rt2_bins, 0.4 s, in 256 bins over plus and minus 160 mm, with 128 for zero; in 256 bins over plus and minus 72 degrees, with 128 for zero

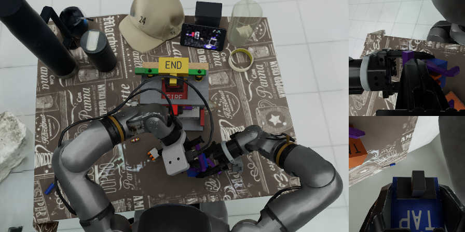R 167 -47 123, -40 82 -42, -87 -19 46, 44. L 169 -39 201, -51 -56 -65, -37 83 -42, 0. Camera 103 1 873, 27 2 -96, 1 -100 -2

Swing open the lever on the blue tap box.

0 128 128 128 128 128 128 255 129 118 124 127 128 127 255
